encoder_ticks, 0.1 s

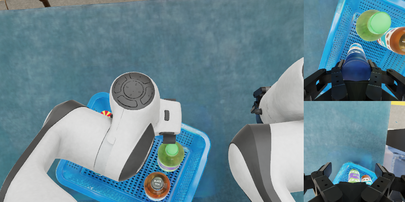R joints 5 -29 2 -147 1 117 48, 379 -201 305, 0 0 -100, -100 -7 0, 85. L joints -12 -8 -14 -145 -3 137 23, 401 54 185, -1 0 -100, -100 4 1, 44. Camera 206 28 1081, 30 0 -95, -2 -100 0
2104,1713,2076,378,2063,3382,2589,85,1907,1961,1888,395,2015,3612,2313,44

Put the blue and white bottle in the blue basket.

2104,1713,2076,378,2063,3382,2589,85,1907,1975,1887,389,2021,3634,2306,4
